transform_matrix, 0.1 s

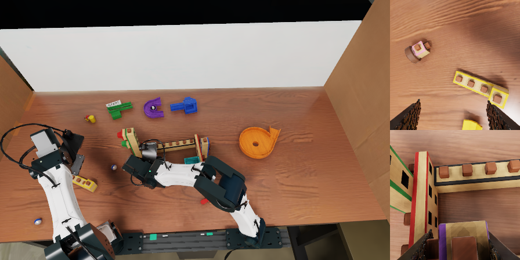R 302 127 85, 72 9 -68, 13 -99 1, 43. L 249 399 211, 49 29 -82, -15 -90 -41, 57. Camera -150 -30 964, 56 -2 -83, -4 -100 0
right matrix: 0.677 0.126 0.725 0.302 0.093 -0.992 0.086 0.127 0.730 0.009 -0.684 0.085; gripper: 0.043
left matrix: 0.858 -0.153 0.490 0.249 -0.326 -0.900 0.290 0.399 0.397 -0.408 -0.822 0.211; gripper: 0.057

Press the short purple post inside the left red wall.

right matrix: 0.675 0.127 0.727 0.298 0.089 -0.992 0.092 0.130 0.733 0.003 -0.680 0.084; gripper: 0.000
left matrix: 0.858 -0.153 0.490 0.249 -0.326 -0.900 0.290 0.399 0.397 -0.408 -0.822 0.212
